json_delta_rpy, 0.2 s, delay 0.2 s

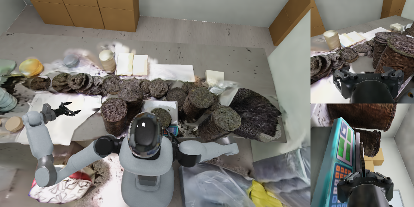R 290 -105 199, 76 65 0, 0 -1 100, 10. L 299 573 426, 68 -42 -60, -51 -86 1, 102. Camera -192 -43 1540, 46 3 -89, 11 -99 2

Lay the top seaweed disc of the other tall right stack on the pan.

{"right": {"position": {"x": 0.8, "y": -0.5, "z": 0.6}, "grip": 0.29}}
